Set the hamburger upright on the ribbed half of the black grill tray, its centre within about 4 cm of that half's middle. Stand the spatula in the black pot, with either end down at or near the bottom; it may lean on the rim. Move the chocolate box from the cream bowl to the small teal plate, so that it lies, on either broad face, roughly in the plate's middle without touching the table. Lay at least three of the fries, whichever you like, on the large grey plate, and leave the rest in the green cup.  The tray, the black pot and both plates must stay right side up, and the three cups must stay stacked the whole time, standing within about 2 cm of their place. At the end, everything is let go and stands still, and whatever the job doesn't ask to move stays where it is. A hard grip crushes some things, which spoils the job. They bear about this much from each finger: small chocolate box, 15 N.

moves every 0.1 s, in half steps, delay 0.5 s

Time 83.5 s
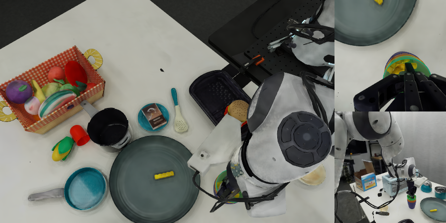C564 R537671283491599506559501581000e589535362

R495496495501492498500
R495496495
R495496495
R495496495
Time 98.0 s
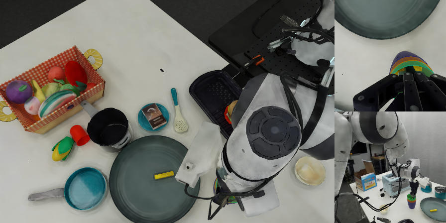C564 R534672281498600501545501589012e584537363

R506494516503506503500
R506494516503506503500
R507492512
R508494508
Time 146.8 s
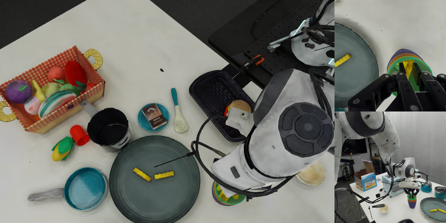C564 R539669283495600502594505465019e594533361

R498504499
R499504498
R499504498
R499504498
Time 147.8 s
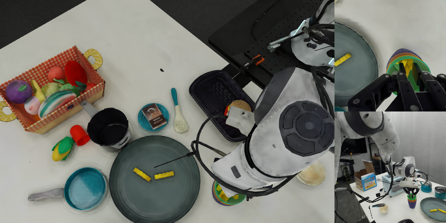C564 R539669283496600502594505466019e594533361

R495532495506524510500
R489528501506516510500
R486522505504508509500
R482512505504502509500
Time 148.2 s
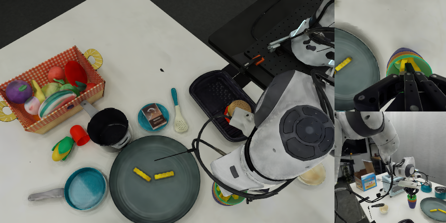C564 R539670282495600503589506454000e594534359

R482506504502498509500
R483502502500486508500
R483500502500476508500
R483500502498464508500
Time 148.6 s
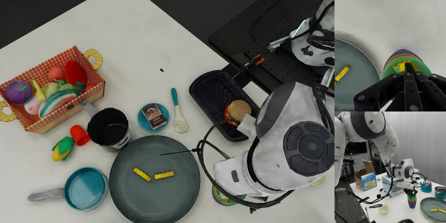C564 R540674282494600506584508446000e594536356

R485502502498456506500
R486502505497450505500
R488504505497446503500
R492504506497444503500
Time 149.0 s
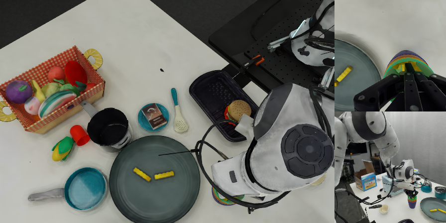C564 R539675282493599507586510450000e594537356

R496502507498444501500
R497500505496444501500
R498498506496444501500
R498498506496444501500
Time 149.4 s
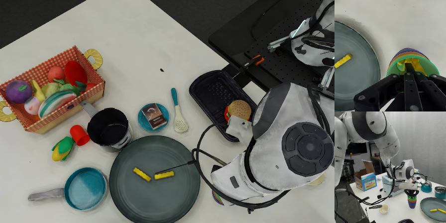C564 R537675282491599505595510470000e593537356

R498498508496442501500
R500496506498442501500
R498496506498442501500
R499496504498444501500
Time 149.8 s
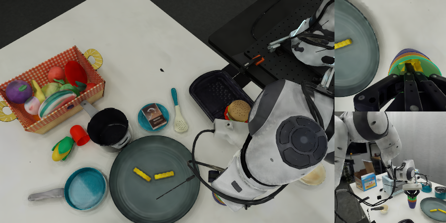C564 R536675282491600502600509497000e591537358

R499498502498444501500
R498498501498444501500
R498500499498444501500
R496500499498444501500
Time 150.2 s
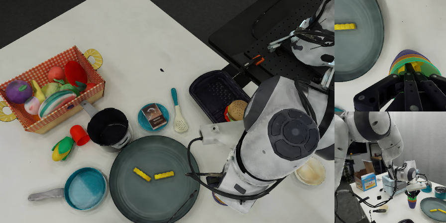C564 R536675282493600500597507524000e589536360

R497502497498442501500
R497500497498458501500
R495500497497476503500
R495500497497488503500
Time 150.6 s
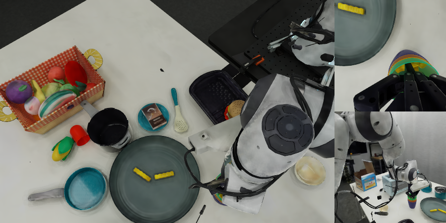C564 R535674281495600498586505550000e587537361

R495498497499492504500
R497498497499494504500
R495498497
R495500497
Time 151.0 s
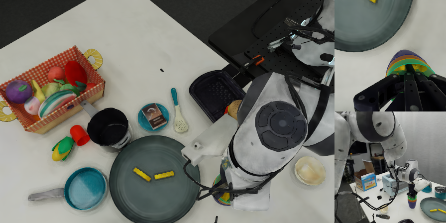C564 R535675282497600497574505567000e585537363

R496500499
hold
hold
hold
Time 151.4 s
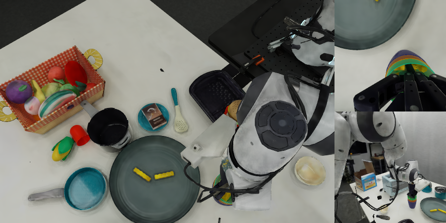C564 R535675281496600497572505570000e585537363

hold
hold
hold
hold
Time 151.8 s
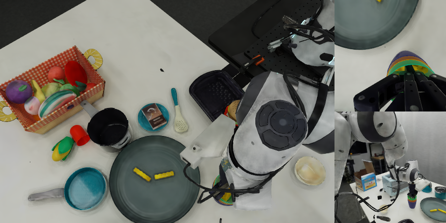C564 R535675281495600496571506571000e585537363

hold
R507498498501514498500
R514496495503528497500
R518496495503540497500
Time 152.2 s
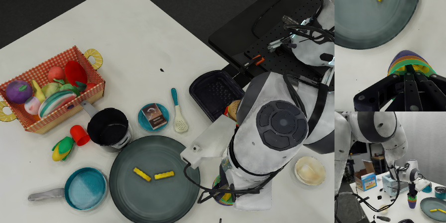C564 R535675281495600496571506570000e584537363

R521494493505548497500
R518494495507552496500
R516492496509554496500
R509490498507554496500
R507490498507556498500
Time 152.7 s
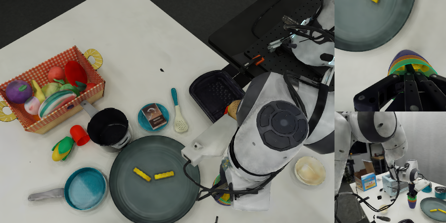C564 R535675280495600496578506562000e585537363

R506490502507556498500
R506490502507556496500
R506490500505556495500
R506490500505556495500
